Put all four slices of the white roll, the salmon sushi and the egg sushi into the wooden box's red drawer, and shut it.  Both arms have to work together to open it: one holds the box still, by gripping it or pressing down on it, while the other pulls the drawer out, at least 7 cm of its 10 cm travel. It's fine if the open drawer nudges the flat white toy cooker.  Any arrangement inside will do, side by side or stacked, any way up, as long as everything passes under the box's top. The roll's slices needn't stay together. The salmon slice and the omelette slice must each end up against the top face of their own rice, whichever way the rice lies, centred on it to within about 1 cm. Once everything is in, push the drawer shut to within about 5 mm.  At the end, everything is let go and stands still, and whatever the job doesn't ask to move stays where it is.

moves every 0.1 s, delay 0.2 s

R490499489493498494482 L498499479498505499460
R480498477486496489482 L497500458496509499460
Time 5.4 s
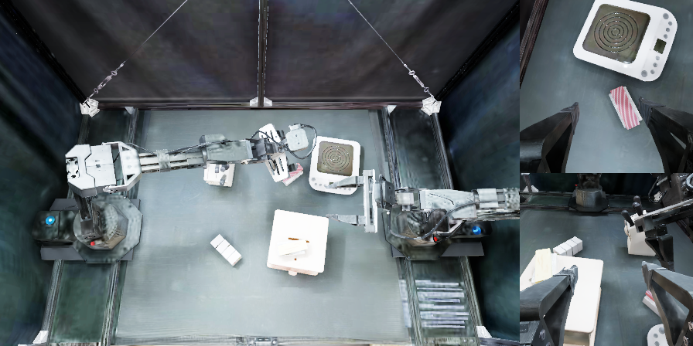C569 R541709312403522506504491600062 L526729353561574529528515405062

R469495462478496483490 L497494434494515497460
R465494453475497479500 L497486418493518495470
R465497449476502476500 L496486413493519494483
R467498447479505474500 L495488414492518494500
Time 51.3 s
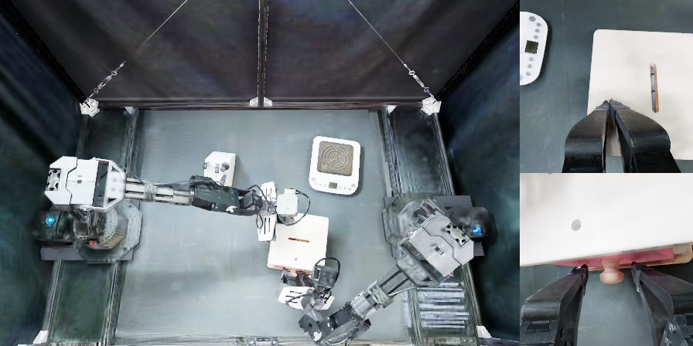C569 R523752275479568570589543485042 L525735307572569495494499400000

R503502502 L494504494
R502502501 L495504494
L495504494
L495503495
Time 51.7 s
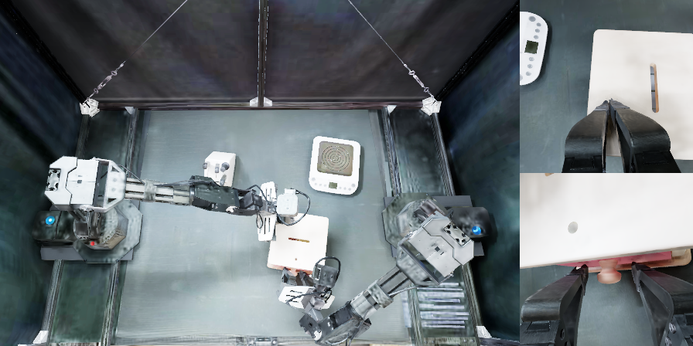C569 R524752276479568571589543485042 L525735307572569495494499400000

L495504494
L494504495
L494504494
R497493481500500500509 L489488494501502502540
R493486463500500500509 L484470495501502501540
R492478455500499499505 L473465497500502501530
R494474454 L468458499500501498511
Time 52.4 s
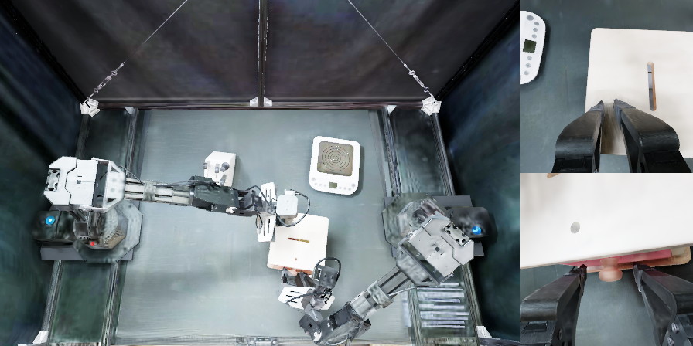C569 R523750274480568571589543484047 L523735306570571494493499400019

R497483471 L476468500
R499495485 L488477500
R499502493 L494486500
R499503495 L496486500
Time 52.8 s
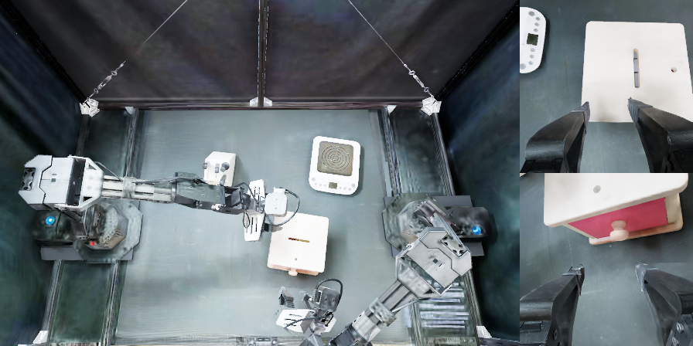C569 R522742262479568571589543485050 L516728305569572493492499400040

R500503495 L496487500
R500502496 L496487500
R500501497 L497490500
R501501497 L499494500
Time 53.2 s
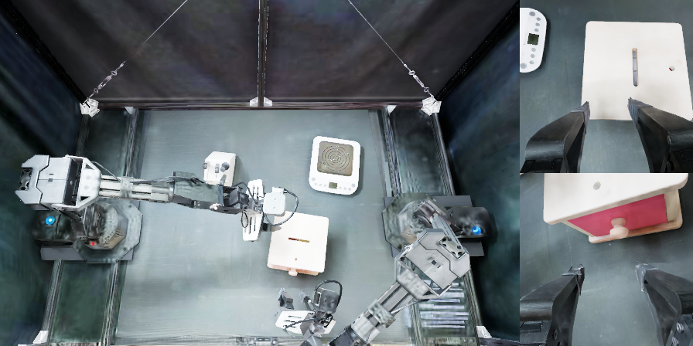C569 R521743262480568571589543485050 L515726305569572493492499400040

R500501498 L499497500
L500499500
hold
hold
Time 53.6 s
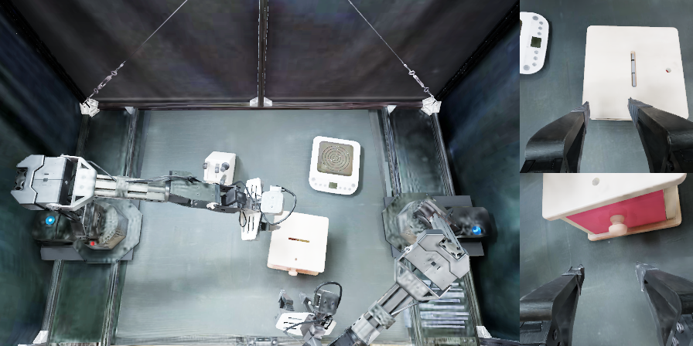C569 R521743261479568571589542486050 L514724305570571493492499400040

hold
hold
hold
hold
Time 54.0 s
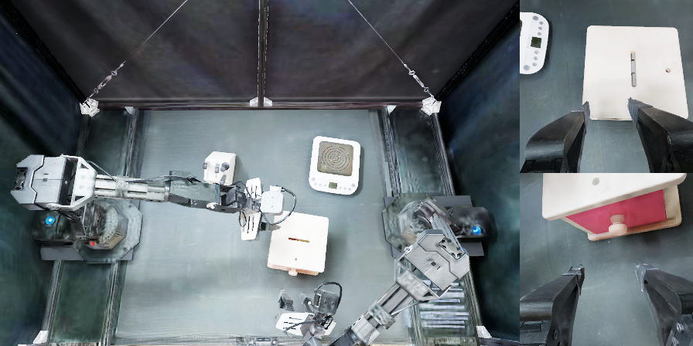C569 R521743261479568571589542486050 L514724305570571493492499400040

hold
hold
hold
hold
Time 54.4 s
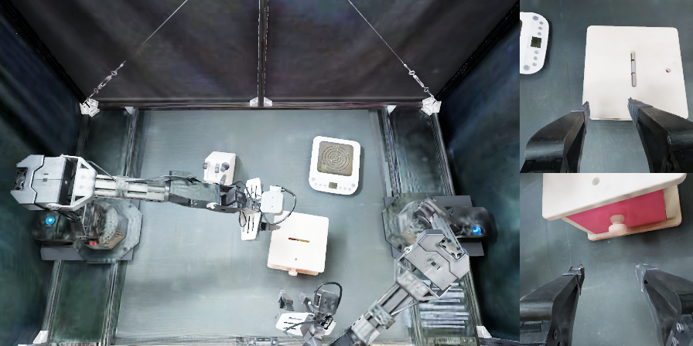C569 R521743261479568571589542486050 L514724305570571493492499400040

hold
hold
hold
hold
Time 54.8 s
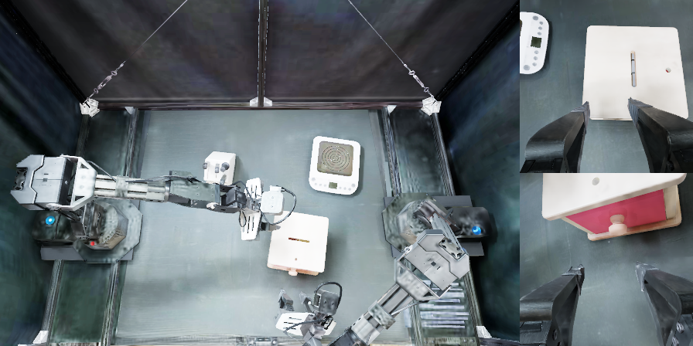C569 R521743261479568571589542486050 L514724305570571493492499400040

done
